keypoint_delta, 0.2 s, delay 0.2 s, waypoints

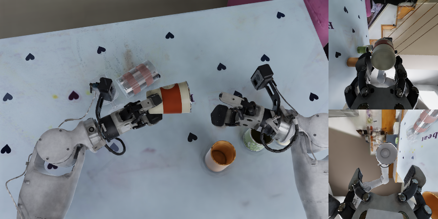R 119 656 250, -95 0 32, 1 100 2, 120. L -17 664 252, 89 2 46, 2 -100 1, 61. Camera 904, 0 94 34, 100 0 0

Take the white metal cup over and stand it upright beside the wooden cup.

R497502501500500499499500498 L500498499499538500501458501
